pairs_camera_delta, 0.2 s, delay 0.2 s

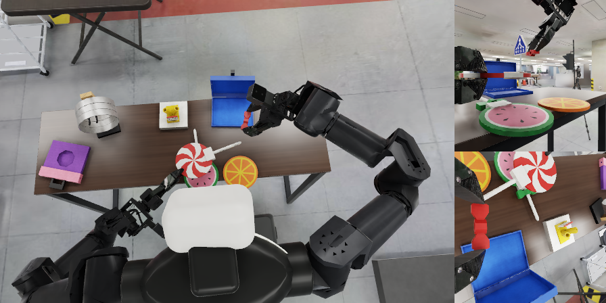R 63 -107 1177, -55 12 82, 22 -93 29, 68. L -165 72 1209, 70 -68 21, 1 30 95, 7. Camera 1269, -1 -30 -95

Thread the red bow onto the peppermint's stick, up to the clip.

R: position x=+5 y=+32 z=+31 rotation rx=-0.3 ry=-5.2 rz=-17.1 grip=-41 | L: position x=+0 y=+0 z=+0 rotation rx=-0.1 ry=+0.0 rz=+0.1 grip=-7
